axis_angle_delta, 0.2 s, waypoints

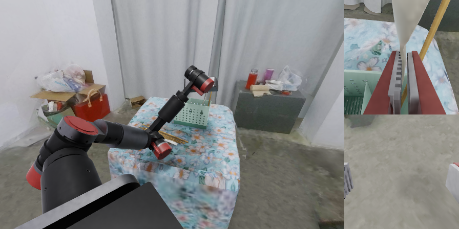R 601 -389 -164, 72 2 -69, 0 -100 -3, 70. L 697 583 218, 75 38 -55, 55 -81 19, 4. Base. Head 53 31. Camera 76 42 551, 51 69 -51, 81 -59 1

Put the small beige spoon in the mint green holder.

right position: 0.0 0.0 0.0; rotation: -0.48 -0.15 0.86 0.1
left position: -0.1 0.1 -1.4; rotation: -0.23 0.96 0.17 0.3; gripper: 0.0
head: -0.1 0.0
